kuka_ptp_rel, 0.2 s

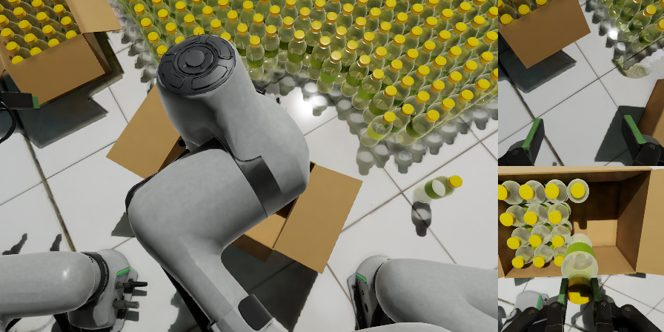R joints -7 -39 54 -126 31 99 64, 212 9 353, -1 0 -100, -46 -89 0, 30. L joints 6 -62 7 -161 1 125 10, 343 445 370, 44 -2 -90, 3 -100 4, 90. Camera 57 -47 925, 28 3 -96, 2 -100 -3

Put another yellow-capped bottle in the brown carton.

R: PTP_REL {A1 -0.22, A2 0.33, A3 2.56, A4 -3.67, A5 1.48, A6 4.38, A7 -0.51}
R: GRIP(0.0)
